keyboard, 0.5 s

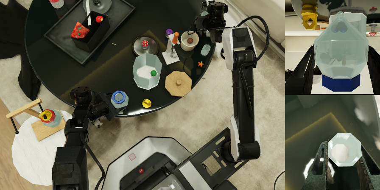R 293 955 676, -8 63 77, 99 0 10, 31. L -95 896 248, 65 57 50, -61 0 79, 66. Camera 992, 0 96 29, 100 0 0

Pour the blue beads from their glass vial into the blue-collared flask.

R> a1 f10 x10 L> x14
